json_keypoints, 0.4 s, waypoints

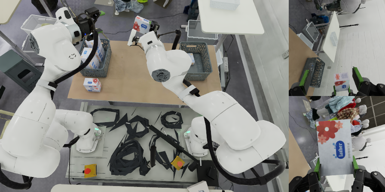R 419 -26 503, 96 15 -23, 26 -29 92, 55. L 420 208 538, 79 -50 -36, 21 -32 92, 81. Camera -221 -24 1069, 42 2 -91, 4 -100 0
{"right": {"points": [303.7, -44.4, 529.5, 409.4, -15.6, 468.0, 428.9, -37.0, 537.0]}, "left": {"points": [325.5, 267.5, 580.7, 430.9, 191.2, 584.3, 409.3, 223.9, 491.1]}}

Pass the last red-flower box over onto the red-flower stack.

{"right": {"points": [278.0, -1.3, 571.7, 390.6, 32.9, 542.6, 395.5, 28.3, 577.1]}, "left": {"points": [284.3, 213.4, 595.4, 398.7, 156.4, 620.8, 383.3, 171.8, 521.6]}}
